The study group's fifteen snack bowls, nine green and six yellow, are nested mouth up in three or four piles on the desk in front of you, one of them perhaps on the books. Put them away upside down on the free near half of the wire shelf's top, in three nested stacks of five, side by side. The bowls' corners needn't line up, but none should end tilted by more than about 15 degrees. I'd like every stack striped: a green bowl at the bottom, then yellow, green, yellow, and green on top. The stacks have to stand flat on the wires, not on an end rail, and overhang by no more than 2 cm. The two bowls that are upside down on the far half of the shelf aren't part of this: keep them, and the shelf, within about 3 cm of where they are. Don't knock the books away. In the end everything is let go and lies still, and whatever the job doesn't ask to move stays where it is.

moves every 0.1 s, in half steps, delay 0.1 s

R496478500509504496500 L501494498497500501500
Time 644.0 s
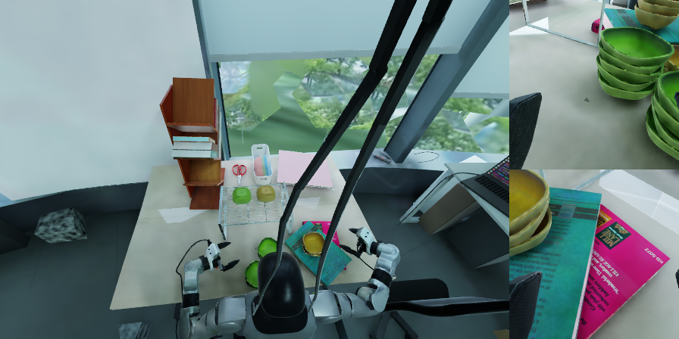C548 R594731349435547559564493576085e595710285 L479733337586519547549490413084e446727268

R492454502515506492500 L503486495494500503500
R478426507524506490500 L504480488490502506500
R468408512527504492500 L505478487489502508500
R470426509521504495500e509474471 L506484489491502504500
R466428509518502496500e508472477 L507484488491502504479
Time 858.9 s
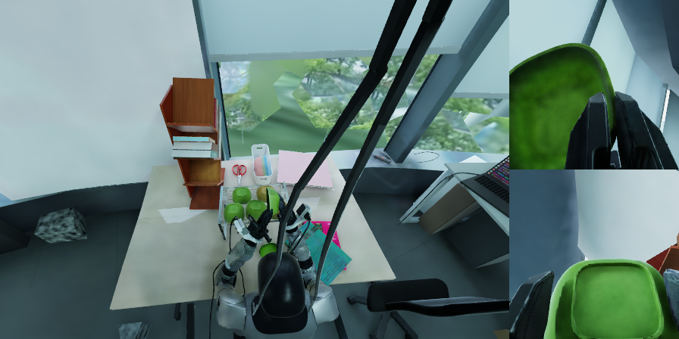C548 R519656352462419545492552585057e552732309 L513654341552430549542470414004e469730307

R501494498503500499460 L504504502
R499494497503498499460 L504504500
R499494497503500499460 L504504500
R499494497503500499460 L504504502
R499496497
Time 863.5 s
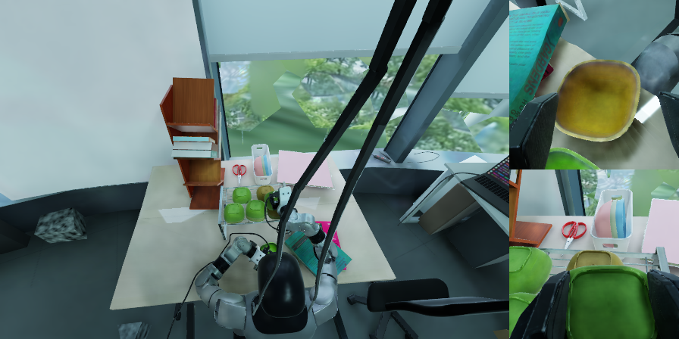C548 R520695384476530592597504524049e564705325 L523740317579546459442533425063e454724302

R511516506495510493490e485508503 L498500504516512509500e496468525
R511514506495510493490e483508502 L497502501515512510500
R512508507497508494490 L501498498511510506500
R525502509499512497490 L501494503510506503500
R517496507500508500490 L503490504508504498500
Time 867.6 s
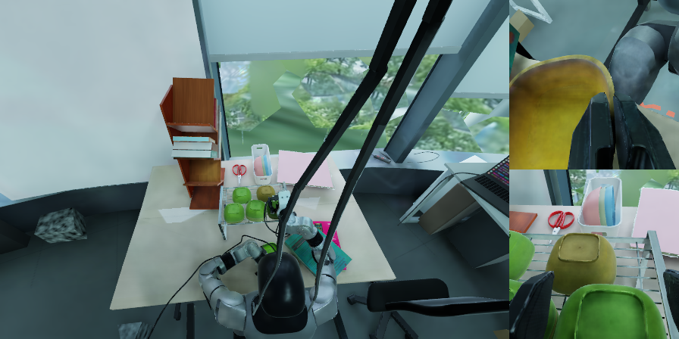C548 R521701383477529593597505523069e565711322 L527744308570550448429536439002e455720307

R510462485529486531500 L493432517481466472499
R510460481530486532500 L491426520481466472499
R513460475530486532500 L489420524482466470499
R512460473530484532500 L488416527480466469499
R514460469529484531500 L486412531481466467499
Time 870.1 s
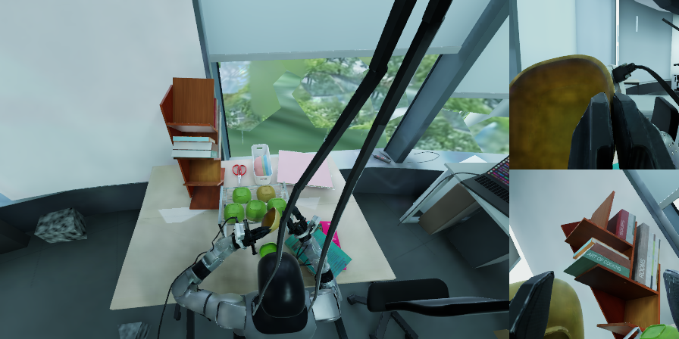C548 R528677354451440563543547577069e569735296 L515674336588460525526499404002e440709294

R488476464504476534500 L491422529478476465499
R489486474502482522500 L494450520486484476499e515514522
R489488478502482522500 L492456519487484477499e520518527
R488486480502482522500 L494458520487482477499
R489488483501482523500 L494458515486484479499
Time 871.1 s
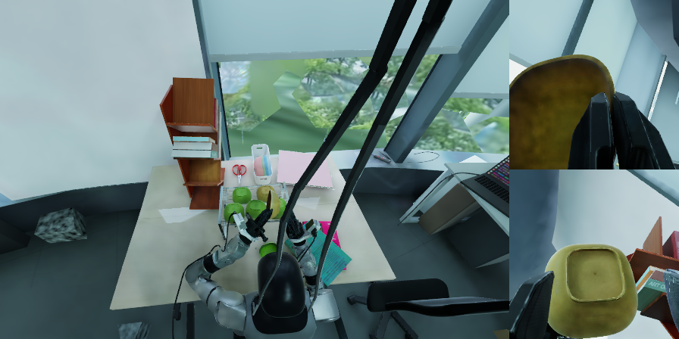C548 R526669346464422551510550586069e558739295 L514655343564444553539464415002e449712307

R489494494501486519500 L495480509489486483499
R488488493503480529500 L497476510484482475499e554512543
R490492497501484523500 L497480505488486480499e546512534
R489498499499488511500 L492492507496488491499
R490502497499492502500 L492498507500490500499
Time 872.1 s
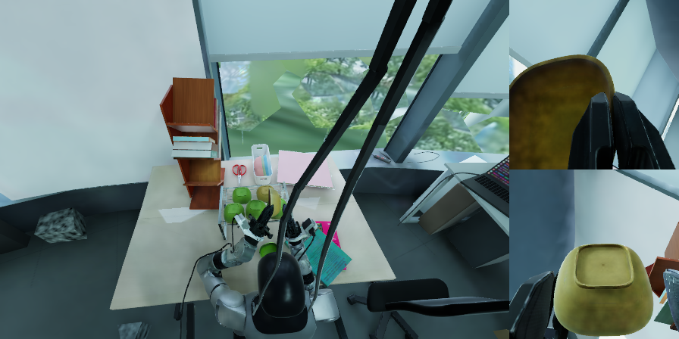C548 R525667346471416547497550587069e553739295 L514652344552442562541453422002e456713312

hold
hold
hold
hold
R493482508501498498500
R485466515501498494500
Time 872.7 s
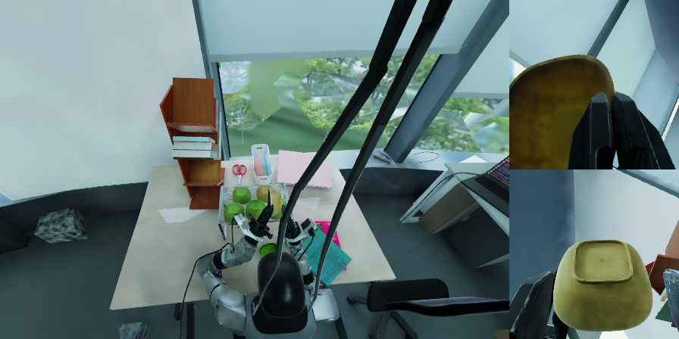C548 R525667346471416546496550587069e553738297 L514652344552441562541453422002e456713312

R480458521501496494500
R483462527499498493500
R484468525498500495500
R487470525499500493500
R490478519
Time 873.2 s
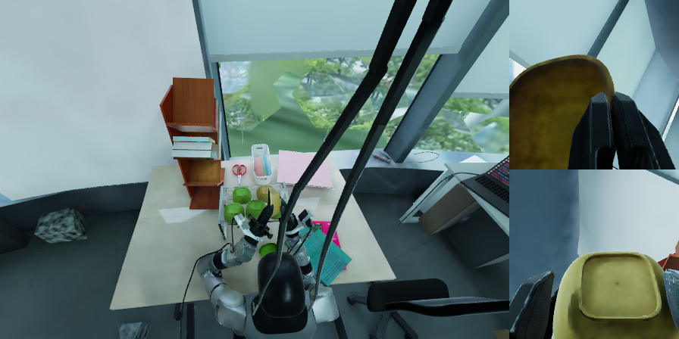C548 R520658349467416544495548588069e551735305 L514652344552441562541453422002e456713312

R491482516
R496490512499500497460
R499494506501500498460
R498494499503498499460 L504504502
R497494496503498499460 L504502500
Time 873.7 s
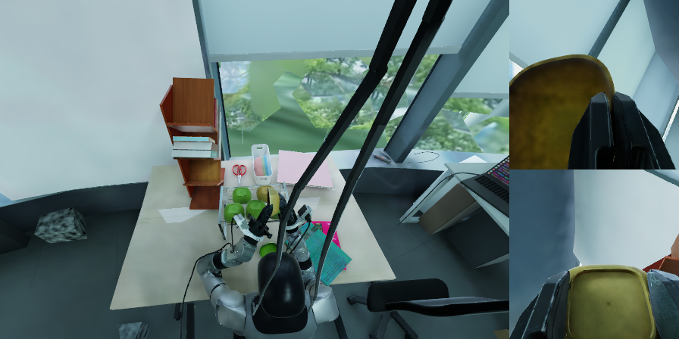C548 R520656352466418545497549587049e551732309 L513651344551441562541453422002e456713312

R497494496503498499460 L503502499
R497492496503498499460 L503502499
R497492496
R499494497
R499496497
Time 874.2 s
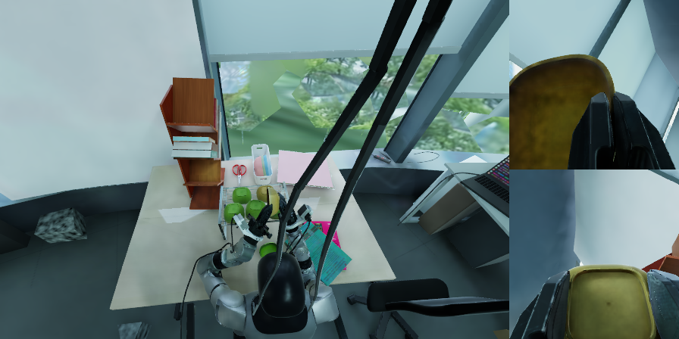C548 R520656352465418545496549587049e551732309 L513651344551440562541453422002e456713312

R499498497
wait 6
R501498498 L500502500500500500528
R504498497 L498502499500500500528
R512502507498502499490 L487508495502500501520
R520508518493506496490 L477508488504502502500
R518508526488512489490 L475520484507504513500
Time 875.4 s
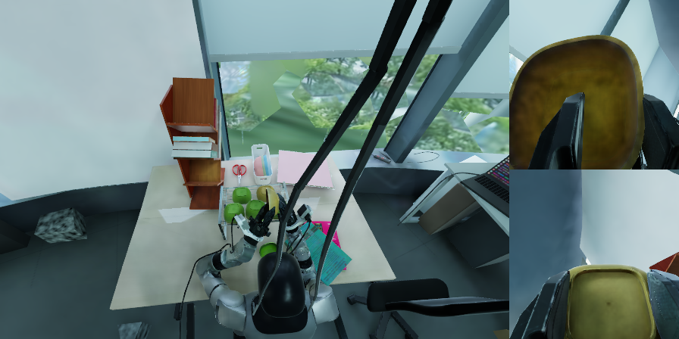C548 R519655350462417542495546588049e552731310 L513654344553443563543454422030e453714309

R513506530483516482490 L477526483507508520500
R499506531481520472490 L483540482510510528500
R490508535480522466490 L488546480511512531500
R478514541476524464490 L491556479512510532534
R470522547474524463490 L492556477513512530534e473504436
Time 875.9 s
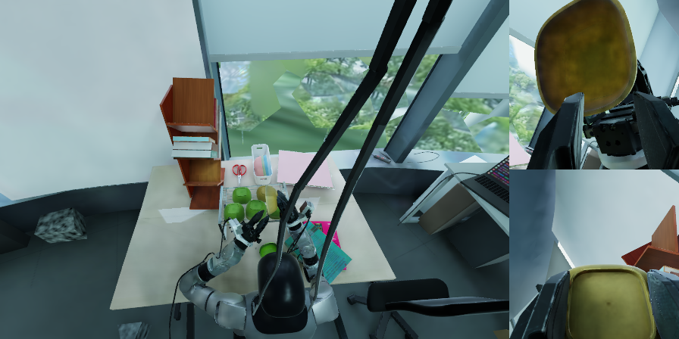C548 R517654355452431554516554583049e557727314 L509666342568455558547466418043e442713295

R463526548475524462490 L491562479513510530521e482510440
R458532552475526462490 L493564480517510532500
R476530544480520473490 L495542484514506524500
R475532546480522473490 L499544486515506522500
R472534548479524471490 L498554487514506524500
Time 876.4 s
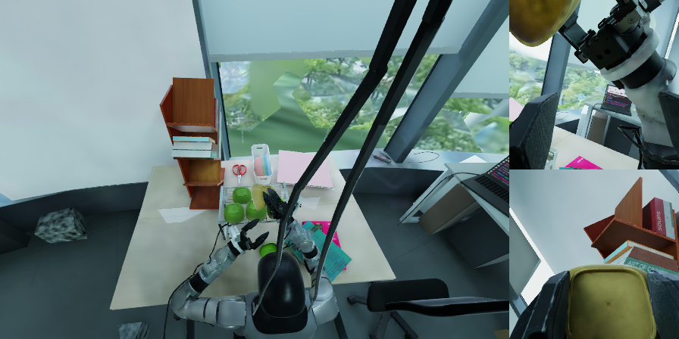C548 R507658360444450566537557574049e556719320 L509681339580466550546480413063e439715284

R475528543484522475490 L496552491511504522500
R476536544482522474490 L497556489510506524500
R471540546481522472490 L498564487511508526500
R475534541484520475490 L499558490508506523500
R475540543484522475490 L499558488510506524500
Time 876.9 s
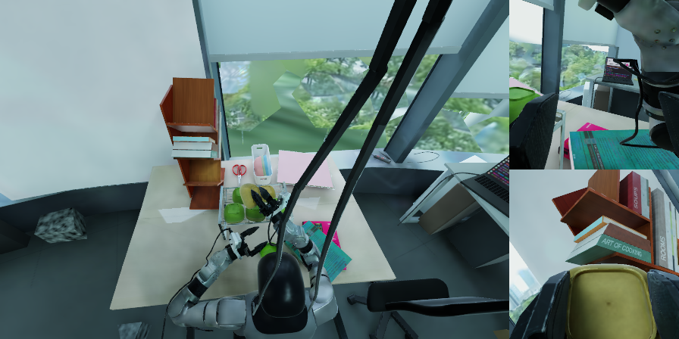C548 R496663365441469575555553565049e552713324 L508696337587480545545492411063e438716279

R471544546483524473490 L500566487512506525500
R475538541484522475490 L499558490511506522500
R477544542483524473490 L501560489510506524500
R476548544482526470490 L501566489511508526500
R482542538486522476490 L501556489509506521500
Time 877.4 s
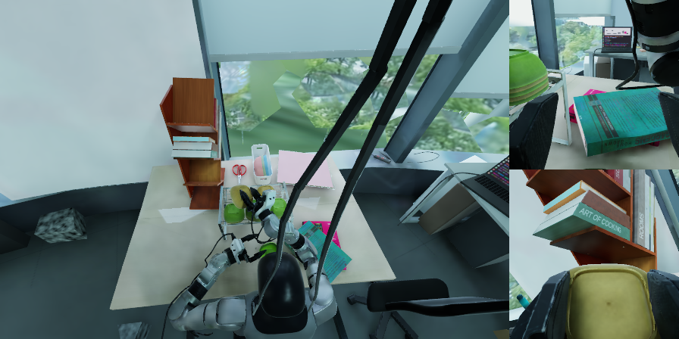C548 R486670370444488582571545554049e546708325 L508711335591494541541504409063e439717277

R484546539485524474490 L501558489508508523500
R481552540485526469490 L502566488509510525500
R488540535488522475490 L501552489509508521500
R493548535486524475490 L501552489510508524500
R490552535485526469490 L501558489511508526500
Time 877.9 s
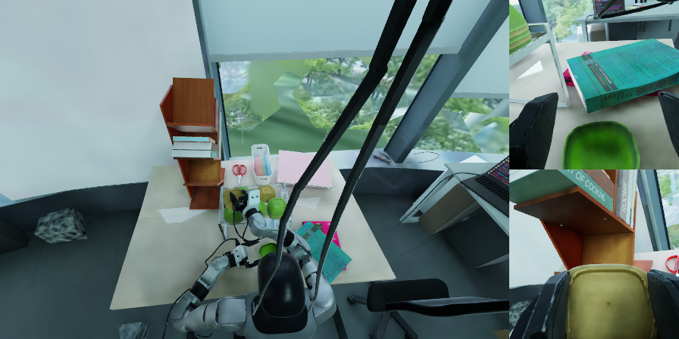C548 R479679374452505588584533544049e538702325 L508724334593508536535514407063e440719276

R482560533483528464490 L501566489510510533500
R491560534483530464490 L503556490511510531500
R504548530487526473490 L503538490508508523500
R511540526488524475490 L502530492507508520500
R514534524489522478490 L501524494507508520500
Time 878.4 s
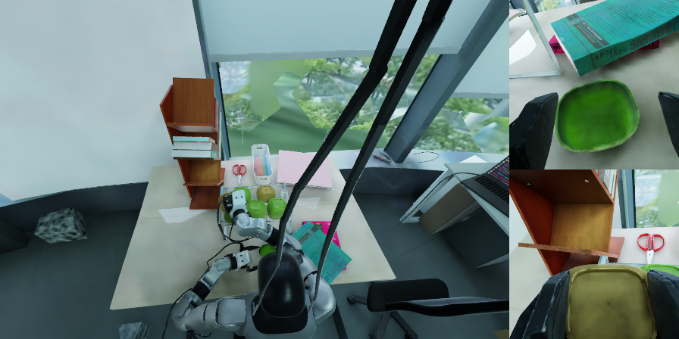C548 R472689377465523591594515532049e529696323 L509737332591525532526526407063e440720277

R511532522491520479490 L500522496506508519500
R514530521492518482490 L500518496505506516500
R517526518494516486490 L501512494506506514500
R518522517495514488490 L500508496506506514500
R516520513497514489490 L503504495506506514500
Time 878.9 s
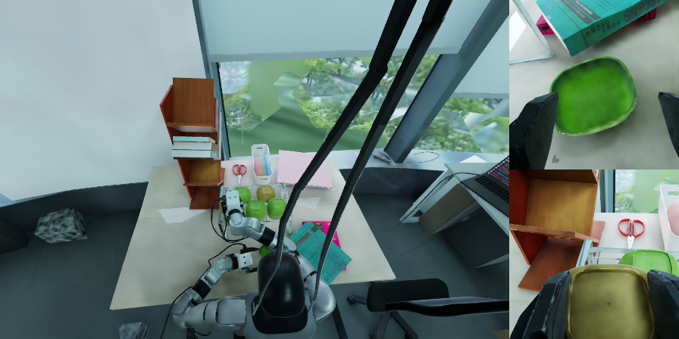C548 R471695378475532591597505525049e524692320 L508742332588537530519531407063e440719279

R514518512497514489490 L503504495507506513500
R516516513497512489490 L503504495505506512500
R518510517498512495490 L503498495505504507500
R517504514499510497490 L503494495503504504500
R517502511501508498490 L505492496
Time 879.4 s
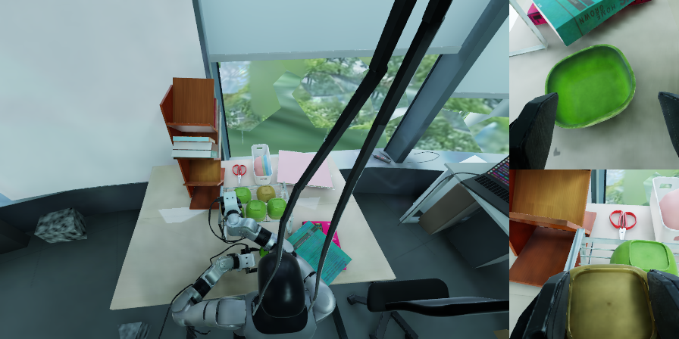C548 R470698378480536591598499522049e522690318 L508743332586543529515534407063e439718280

R517498511502508501490 L504494497e502506496
R517498511502508501490 L505494496
R518500512500508500490 L501492498
R515502510500506500490 L501496498
R511504508
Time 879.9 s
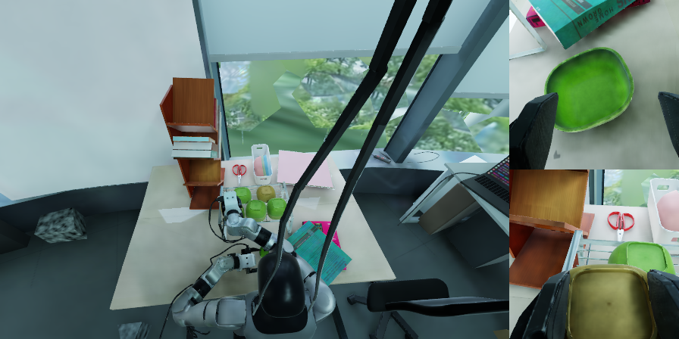C548 R471697379481535592598499520049e522690318 L509743331586542528514534407063e440718280

R507502504
hold
hold
hold
hold
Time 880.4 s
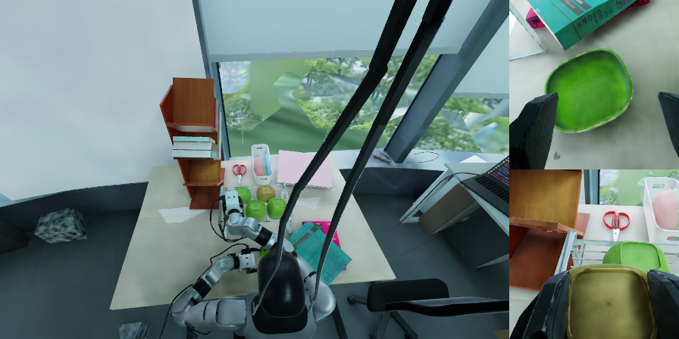C548 R472698380482535592598499519049e522691319 L509742331586542528514534407063e440719280

hold
R498518499 L520514497500496504467
R500534500 L540530497500494509467
R498538499 L553542494500492513479
R495530497 L548548494499492515500
R493524496 L540548494498490517500
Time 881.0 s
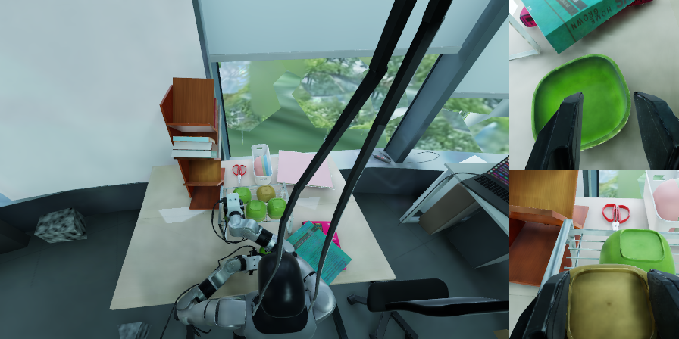C548 R473704380483536592598500519049e523695319 L517747331583546532516535408031e443723282

R495522497 L531546496498490517500
R496516495 L523538499500494513500
R496512495 L516532500500496509500
R493506496503498499522 L509520500499500506470
R495502497503500499522 L502512501500500504470
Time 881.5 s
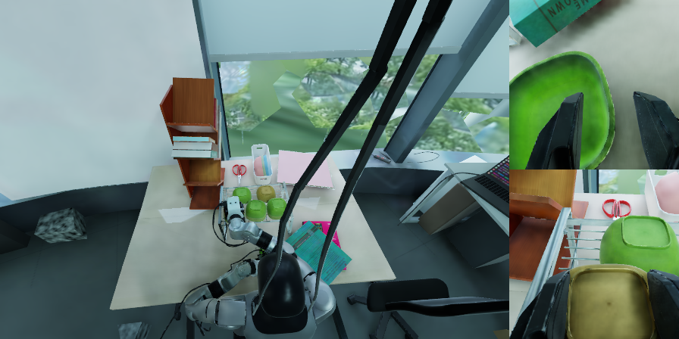C548 R473708380483536592598500518050e524698319 L522754331578552535518536408017e447728285

R495502497501500498519 L500506500501500503484
R496500498 L501504498
L501504498
R495496497 L501504498
R496498498 L501504498
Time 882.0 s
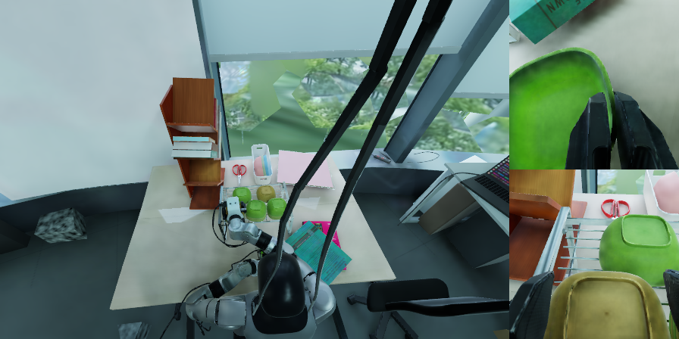C548 R473708380484536592598499518069e523698319 L522755331577552536518537409004e447728286

R498480499 L499474497
R498460499 L499444497
R504448497500496513500 L498430499498500495497
R509452496499494527500 L500434500499498488497
R516450488502490538500 L495446502496496478497
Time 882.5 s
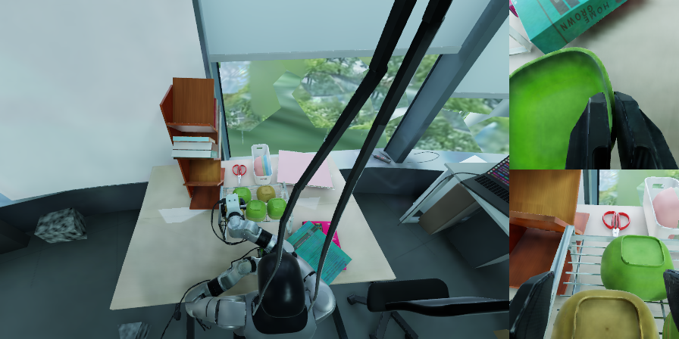C548 R474700380481532593598504519069e525696320 L521746331577552536518535408004e447727286

R518444480504488543500 L492448502496494469497
R529438475507488547500 L488446505498492462497
R534436471508488548500 L484442509499490461497
R541438465510488549500 L483438511499490459497
R548438462511488547500 L481436510499492459497
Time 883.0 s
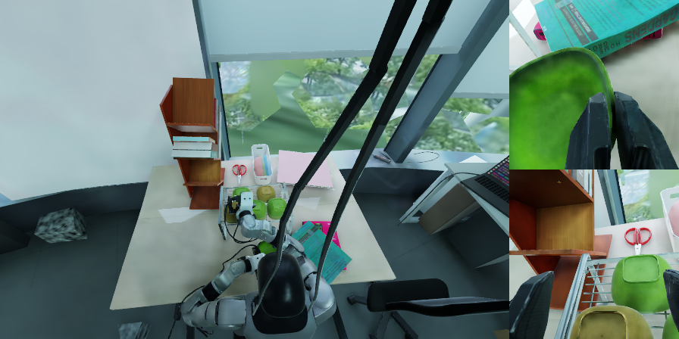C548 R481688376466518592591531527069e535704324 L519737331586534538531524408004e445727279

R554442459511488547500 L480432512500492457497
R559444459512490545500 L481428510500492457497
R562450456514490546500 L482422513502490458497
R564454457515490544500 L482418513502492458497
R565460455517488543500 L482412513502492458497
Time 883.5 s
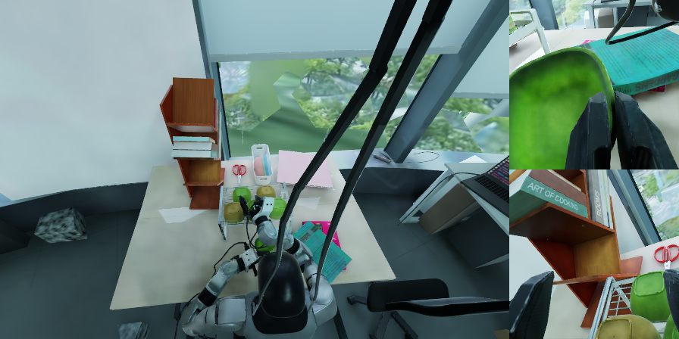C548 R494678368458496591575555537069e545714322 L515723333589509544543512410004e446728274

R564462453517488543500 L483406511500492457497
R563470454518488542500 L485404510501492460497
R559472457520488538500 L488404509501494460497
R543480471515492526500 L492430507502496471497
R539484473515492526500e513536468 L494430506501498473497
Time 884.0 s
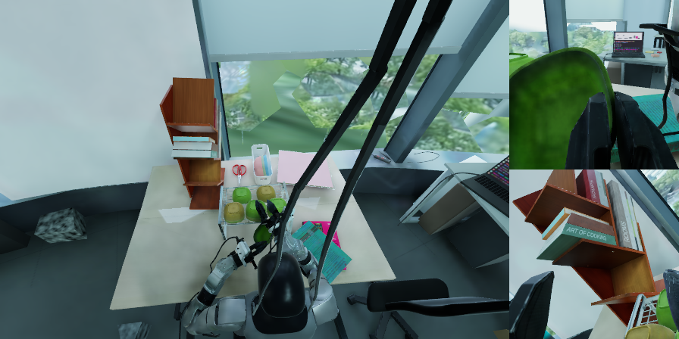C548 R505673359455474585556566549069e552724317 L512706336586486548549501413004e447730275

R542488473515492526500e513542459 L493422508502498471497
R542494477514494525500 L494426506501498473497
R538490475516492525500 L494428506499498472497
R538494475518490526500 L497422510500498470497
R535496478514492524500 L498428508502498471497
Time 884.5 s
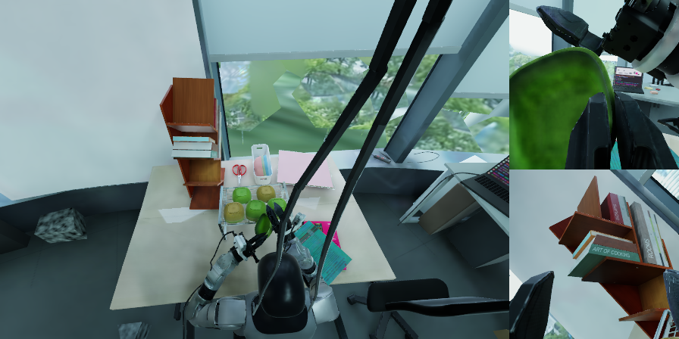C548 R514670353456455578538569561069e555732308 L512688338580467550550492414004e449730283

R533496477517492523500 L497428510500498470497e507492542
R531498476520490527500 L499424511500498470497e510490549
R527500483515490522500 L501430507501500473497
R525498484517488523500 L499434511498500470497
R522500485517488523500 L500436513498498470497
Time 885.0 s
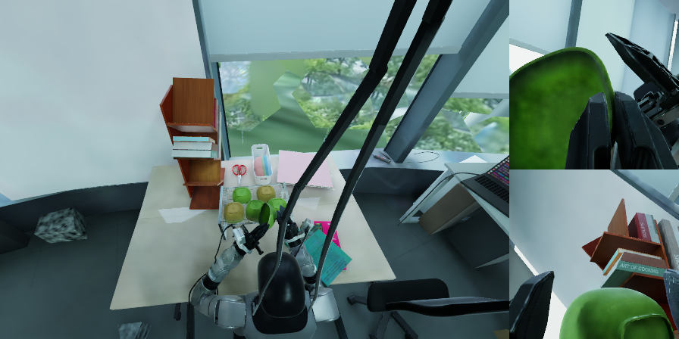C548 R520669348460437567523564573069e557737299 L512673339572451550549484414004e452729293

R519506490513488523500 L501440512499498472497
R514502491514488521500 L501454512499498477497
R510502494513488518500 L501462512498498478497
R508504498509488516500 L501464512500498479497
R507506499506490514500 L500470509501498482497
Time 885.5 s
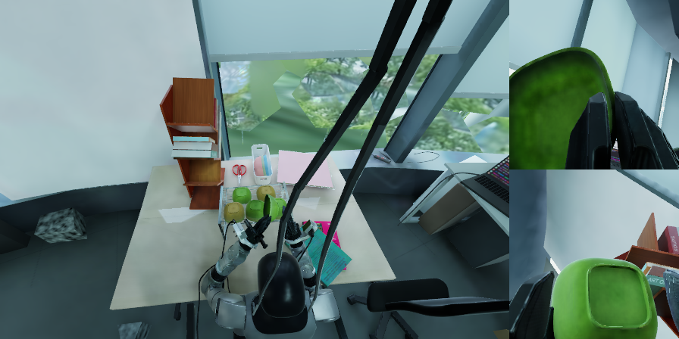C548 R524668346465424555509556582069e556739295 L513662340562438549544476414004e459729301

R506508501503492511500 L498478508500498487497
R506506501503494511500 L499482506499498488497
R504502502503492511500 L501482507501500489497
R503500504502492513500 L503480506501500489497
R501498503503490511500 L502480508499500488497
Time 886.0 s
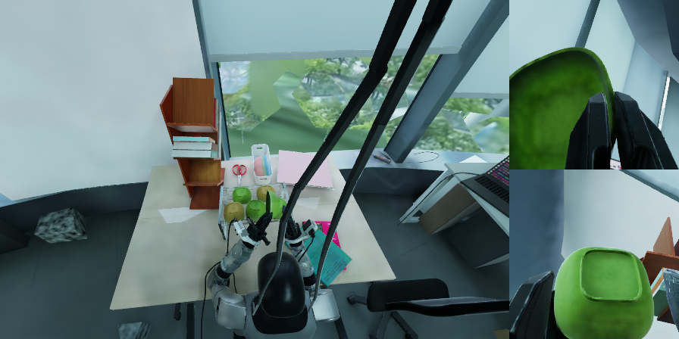C548 R524668345468420550503552585069e555739295 L513658341557434549542473414004e463729305

R501498503505492512500e500498504 L502480505499498488497
R501502503502494508500 L500488504500498491497
R499504502499494506500 L500494504
R498506499496496503500 L500496504
R498504499 L500496504
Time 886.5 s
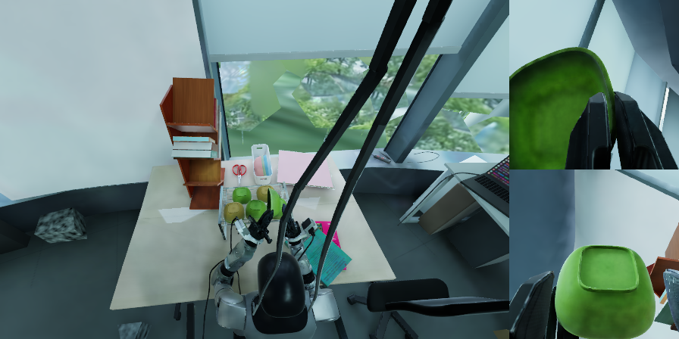C548 R525667346472416547497549587069e554739296 L514656341553431549542471414004e466729307

R498504499 L499496502
R500506500 L499496502
R500504500
hold
hold
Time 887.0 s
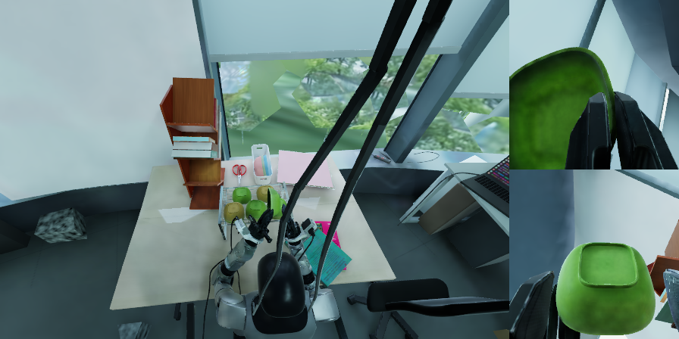C548 R525667346471417547496550586069e554739297 L514655342552430549541470414004e467729307

hold
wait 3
R493486510501496498500
R483470518502494496500
R478460524502494496500
R480464528500496496500
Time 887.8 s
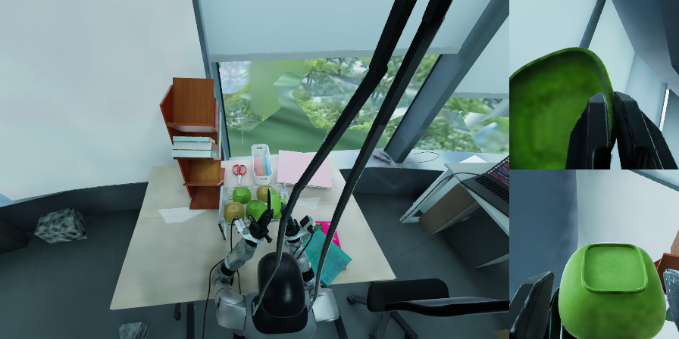C548 R522663347469416545494549587069e554737301 L514655342552430549541470414004e467729307

R483468527
R485472524499496497500
R490478519
R491482516499498497500
R494488511501498498460
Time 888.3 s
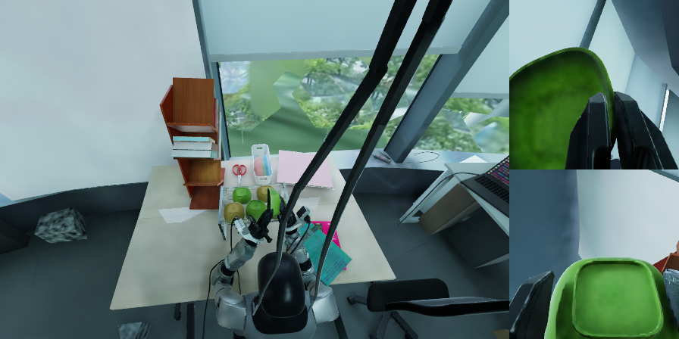C548 R519657351467417545492550586069e552733308 L513655342552430549541470414004e467729307

R497492505501500498460
R498494499503498499460
R496494498503498499460
R496494498503498499460
R496494498503500499460
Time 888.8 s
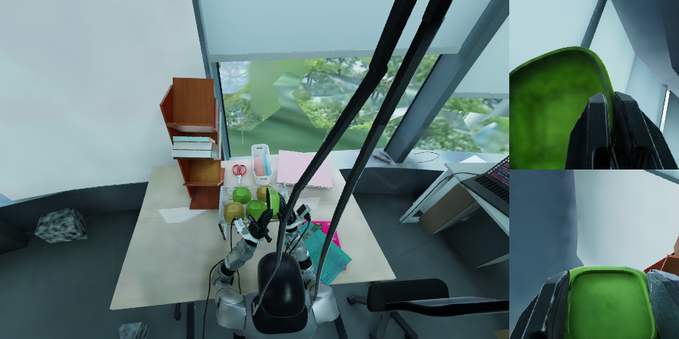C548 R520657353467417545492550586049e552732309 L513655342551430549542470414004e467729307

R497494496
R499496497
R499496497
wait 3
R503498499 L500502500499500502526
R504500500 L498504499499500502526
R508502502499500497490 L481508497500500500519
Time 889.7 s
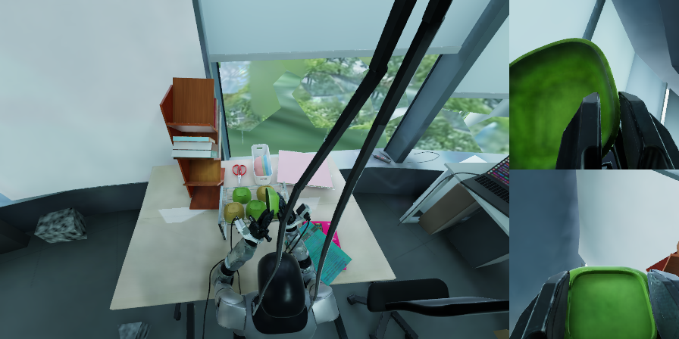C548 R519656352466417544492549587049e552731310 L514656342554432549542471414026e465729306

R511504506 L462506491
R502506513493506487490 L447508492503498499500
R492508519489512478490 L441506491504498502500
R480510524485516469490 L435508494505496507500
R474512527483520464490 L433508493507496513500
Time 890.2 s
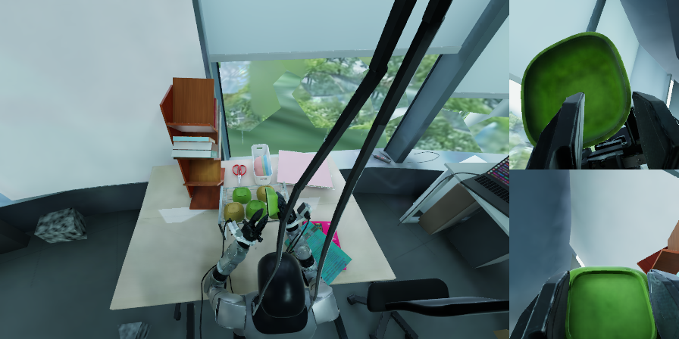C548 R517656354458423548501553585049e555729312 L506661342556435551545472415029e457729298

R464518528481520460490 L427510497507494517540
R456522531482522458490 L421512503504494518540
R450526534481522460490 L418512506505494516540
R448530538481522460490 L414512508505492516522
R447536544479524459490 L411512509505490516510
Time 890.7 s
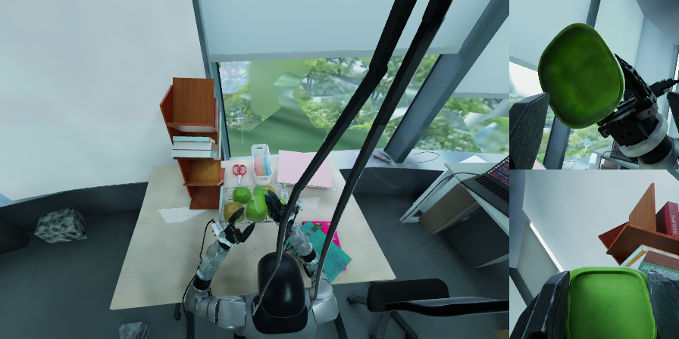C548 R507658358446441561526557578049e556724317 L493667343565444552550480416078e446726288

R446540546479524459490 L408514510504490518500
R468532535486518472490 L436502504505492512500
R469536536485518474490 L436504504505492512500
R463536539485520469490 L431508506505492516500
R471528532488518475490 L439508508502490513500
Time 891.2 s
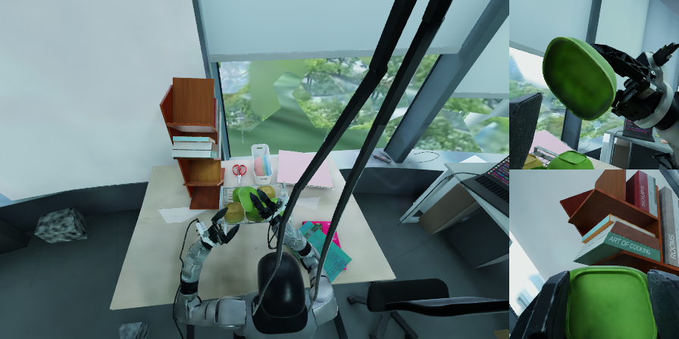C548 R496664363442463572549555568049e553717322 L479672345570453554554485417084e441721281

R469536536485518474490 L436506509502490513500
R467542539482522470490 L430510508502490517500
R476530532487518477490 L440506506501490514500
R477538535486520475490 L437508507501490514500
R473544538485522469490 L433510507500490516500
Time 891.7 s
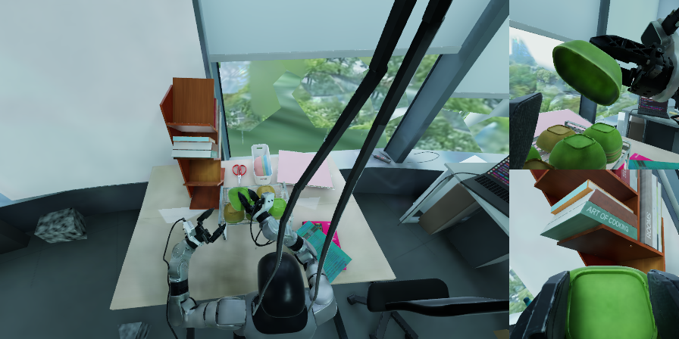C548 R486671369444483581568547557049e545709325 L467677347572463558559489420084e438715278

R465550540482524461490 L421514512498486521500
R467558541481526460490 L419514511497486523500
R473562542481528460490 L425514509497488523500
R476562540481528460490 L429512509495488522500
R486562538481528460490 L439510508495488522500
